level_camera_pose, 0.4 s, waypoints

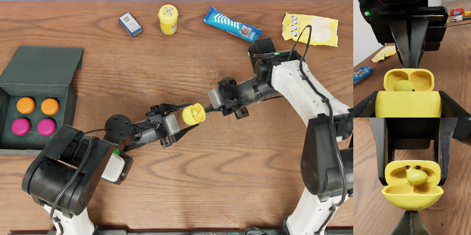R 79 771 287, -83 53 -20, -35 -22 91, 0. L 37 763 269, 93 1 37, 35 24 -90, 49. Camera 906, 1 94 33, 100 -1 0
R520693322417553480465478591000 L509691317593501537535524410049

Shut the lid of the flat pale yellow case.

R517684320409536479469475592000 L509691317593501536535524409038
